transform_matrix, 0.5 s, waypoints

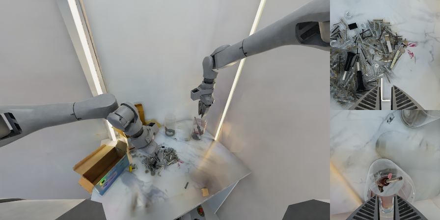R 465 -228 222, 13 -6 -99, 96 28 11, 23. L 215 59 97, 13 -32 -94, -49 -85 22, 16. Base. Camera -119 24 603, 86 0 -51, 0 -100 0
right matrix: -0.268 0.955 0.127 0.465 0.959 0.277 -0.060 -0.228 -0.092 0.105 -0.990 0.222; gripper: 0.023
left matrix: 0.864 -0.487 0.131 0.215 -0.430 -0.846 -0.315 0.059 0.264 0.216 -0.940 0.097; gripper: 0.016
base: 0.000 0.000 0.000

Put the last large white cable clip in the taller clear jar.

right matrix: -0.268 0.955 0.127 0.465 0.959 0.277 -0.060 -0.229 -0.092 0.105 -0.990 0.222; gripper: 0.018
left matrix: 0.925 -0.378 0.047 0.242 -0.377 -0.926 -0.031 0.094 0.055 0.011 -0.998 0.066; gripper: 0.018
